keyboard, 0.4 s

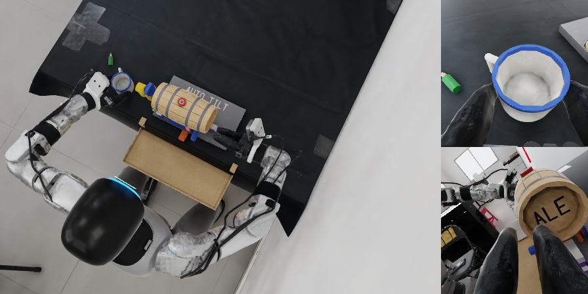R -1 1072 237, -90 6 44, 39 56 73, 15. L -291 1167 405, 64 50 58, 68 -1 -73, 58. Camera 1220, 0 98 19, 100 0 0

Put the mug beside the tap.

R> x1 L> d12 f1 s2 e8 x42
